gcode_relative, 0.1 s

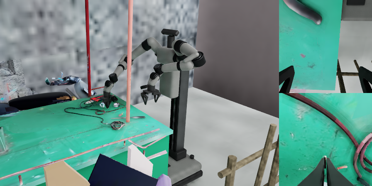R 491 -168 26, 1 1 -100, 98 22 1, 3. L 310 172 141, 3 0 -100, -100 1 -3, 89. Camera 1312 1494 817, -53 -78 -34, -83 56 0

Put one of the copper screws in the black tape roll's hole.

T1 G91 G1 X0.3 Y-0.2 Z5.6 A0.0 B0.0 C0.0 S1.1
